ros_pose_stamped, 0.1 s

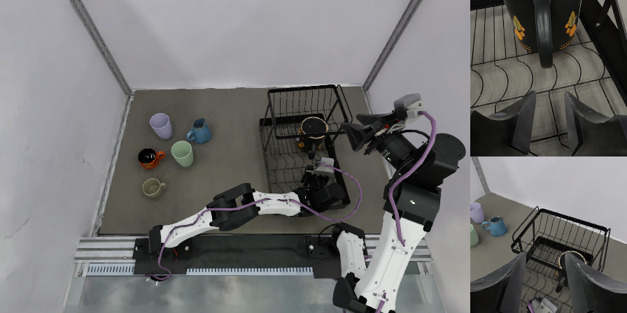R 226 -255 438, 87 49 1, 49 -87 1, 43. L 282 -251 58, 97 -14 -20, -15 -99 -4, 32. Camera -154 20 962, 48 3 -88, 0 -100 -3
right_pose: {position: {x: 0.2258, y: -0.2553, z: 0.4381}, orientation: {x: -0.679, y: -0.184, z: -0.688, w: 0.176}}
right_gripper: {position: 0.0430}
left_pose: {position: {x: 0.2824, y: -0.2508, z: 0.0580}, orientation: {x: 0.770, y: -0.069, z: 0.633, w: 0.033}}
left_gripper: {position: 0.0320}

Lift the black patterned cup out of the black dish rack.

right_gripper: {position: 0.0443}
left_pose: {position: {x: 0.2865, y: -0.2510, z: 0.0750}, orientation: {x: 0.760, y: -0.035, z: 0.648, w: 0.033}}
left_gripper: {position: 0.0323}
